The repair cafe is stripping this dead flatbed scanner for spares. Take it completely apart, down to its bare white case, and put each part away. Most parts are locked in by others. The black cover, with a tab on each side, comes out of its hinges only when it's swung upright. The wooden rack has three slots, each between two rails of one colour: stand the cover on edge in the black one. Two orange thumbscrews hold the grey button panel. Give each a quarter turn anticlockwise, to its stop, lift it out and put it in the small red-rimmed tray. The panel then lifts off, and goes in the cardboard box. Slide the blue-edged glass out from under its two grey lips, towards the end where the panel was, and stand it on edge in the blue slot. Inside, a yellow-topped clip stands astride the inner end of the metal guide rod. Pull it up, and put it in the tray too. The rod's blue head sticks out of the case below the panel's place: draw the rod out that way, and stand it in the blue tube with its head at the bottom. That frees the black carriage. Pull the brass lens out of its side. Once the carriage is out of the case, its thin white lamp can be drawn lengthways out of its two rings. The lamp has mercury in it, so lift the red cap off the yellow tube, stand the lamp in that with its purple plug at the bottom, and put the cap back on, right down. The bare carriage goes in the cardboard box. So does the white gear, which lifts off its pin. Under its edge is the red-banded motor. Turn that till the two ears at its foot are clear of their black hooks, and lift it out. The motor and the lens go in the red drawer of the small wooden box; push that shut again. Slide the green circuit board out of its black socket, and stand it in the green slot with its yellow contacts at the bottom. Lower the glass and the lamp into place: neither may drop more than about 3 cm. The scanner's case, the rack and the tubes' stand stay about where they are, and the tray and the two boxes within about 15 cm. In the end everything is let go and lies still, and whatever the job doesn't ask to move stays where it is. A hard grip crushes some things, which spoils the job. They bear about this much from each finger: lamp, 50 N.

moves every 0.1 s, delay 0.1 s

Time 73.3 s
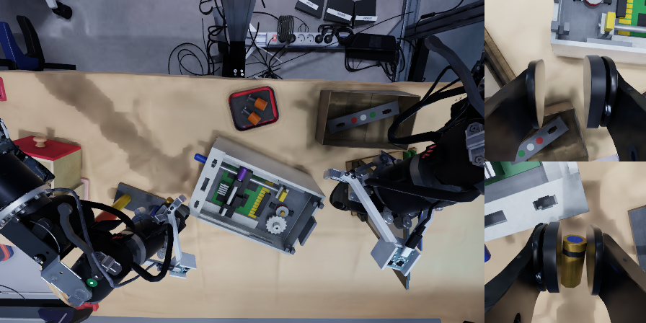C609 R468609184524595481431503428016e424559236 L542587201475574438405492529025e588578258

R423504508500523501490 L498469478506495496500
R423503507500524501490 L493470476508496497500
R422504508500525502490 L485491469508506494500e484465463
R422504508500525503490 L476512463508516492500
R424501510499525502490 L469536465510523491500
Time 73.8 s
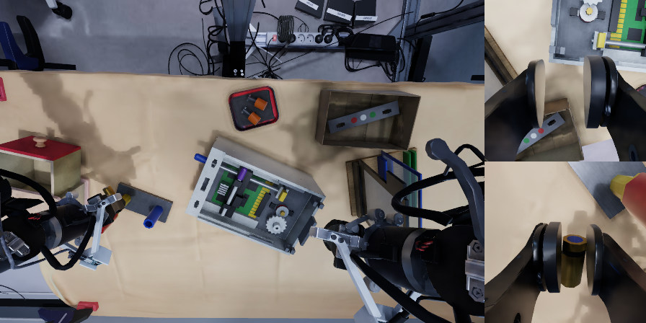C609 R434611187514596474409502458016e410556251 L537581191480585451405496531025e588557240

R424498512499527502490e486497526 L467547468511526491500
R425492517498530502490e486497528 L468548472510525492500e461500475
R427489521497531501490 L470546475509523493500e458499476
R435497522497528501490 L480531480506516495500
R442504519497526501490 L485518485504509497500
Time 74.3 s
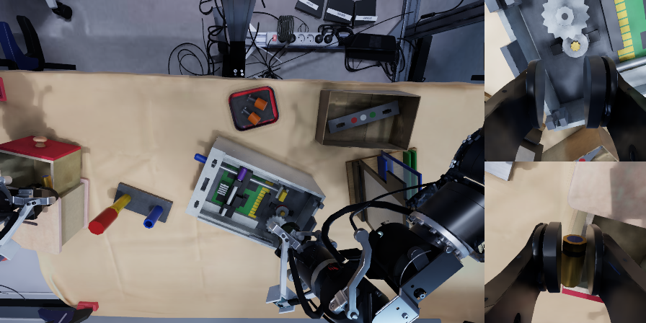C609 R401610193500595468400500502016e404554261 L524602177477594476426500568025e571559228

R466519512499515501490 L492507492501504498500
R484529505500506501490 L496503497
R495535501e511525496
R501538499e514529493 L502500499
R503534500 L502500499
